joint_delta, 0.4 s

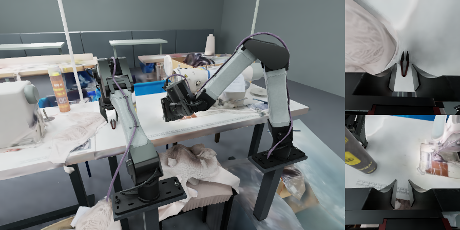R joints 57 107 54 22 43 21, 335 75 80, 91 16 -38, 18 -98 2, 30. L joints 7 144 129 -61 2 7, 503 311 23, 23 -1 -97, 0 -100 1, 41. Camera -394 322 480, 83 -31 -46, -35 -94 0

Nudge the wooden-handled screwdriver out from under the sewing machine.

R500500500500500500501 L498509491512498505499
